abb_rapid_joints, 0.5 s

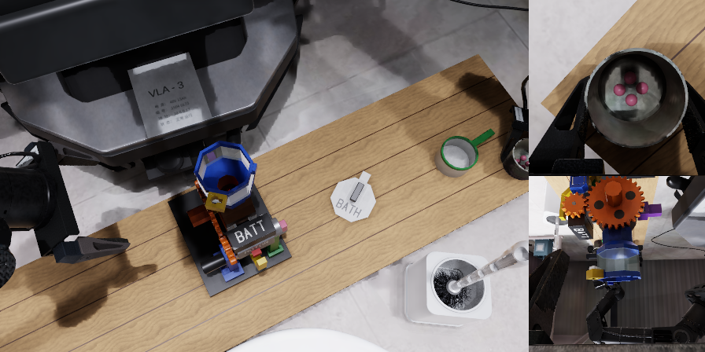R joints 36 87 -26 -25 9 111, 206 -108 378, -2 61 -79, -100 -6 -2, 100. L joints 35 139 -53 -55 -50 52, 282 501 161, 40 -30 -87, -62 -78 -2, 58. Camera 427 4 912, -33 12 -94, 34 94 0
T_ROB_R: MoveAbsJ [36.1,87.4,-26.0,-25.4,9.1,111.0], vmax, fine, tool0;
T_ROB_R: g_MoveTo 99.7;
T_ROB_L: MoveAbsJ [35.4,138.8,-53.2,-54.9,-49.9,52.2], vmax, fine, tool0;
T_ROB_L: g_MoveTo 57.9;

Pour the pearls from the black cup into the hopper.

T_ROB_R: g_MoveTo 100.7;
T_ROB_L: MoveAbsJ [36.5,135.5,-50.3,-53.9,-50.6,53.1], vmax, fine, tool0;
T_ROB_L: g_MoveTo 16.5;
